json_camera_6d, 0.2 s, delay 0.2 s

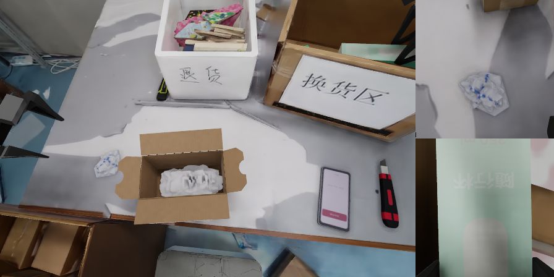R 419 -192 438, -22 42 88, 33 -82 47, 61. L -349 -5 447, 55 37 75, -12 92 -37, 88. Camera 615, -5 -38 -92
{"right": {"position": [0.419, -0.192, 0.438], "rotation": [-0.917, -0.397, -0.043, 0.332, -0.819, 0.468], "gripper": 0.061}, "left": {"position": [-0.349, -0.005, 0.447], "rotation": [0.825, -0.116, -0.553, -0.118, 0.922, -0.369], "gripper": 0.088}}

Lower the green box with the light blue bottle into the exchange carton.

{"right": {"position": [0.418, -0.149, 0.540], "rotation": [-0.912, -0.408, -0.037, 0.329, -0.784, 0.527], "gripper": 0.057}, "left": {"position": [-0.349, -0.005, 0.447], "rotation": [0.825, -0.116, -0.553, -0.118, 0.922, -0.369], "gripper": 0.090}}
